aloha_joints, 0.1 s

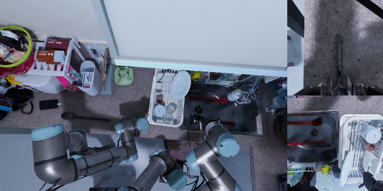R joints 46 -126 111 -95 -70 -41, 377 -357 614, 46 3 -89, -2 100 2, 88. L joints 22 -83 127 -125 -87 21, 287 -1 244, 0 17 -98, 100 2 0, 34. Camera 231 -67 1472, 23 3 -97, 14 -99 0
[0.386, -1.442, 2.208, -2.175, -1.510, 0.363, 0.39, 0.798, -2.203, 1.940, -1.652, -1.221, -0.720, 1.00]

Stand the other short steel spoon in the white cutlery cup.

[0.385, -1.437, 2.209, -2.178, -1.509, 0.360, 0.39, 0.798, -2.203, 1.940, -1.652, -1.221, -0.720, 1.00]
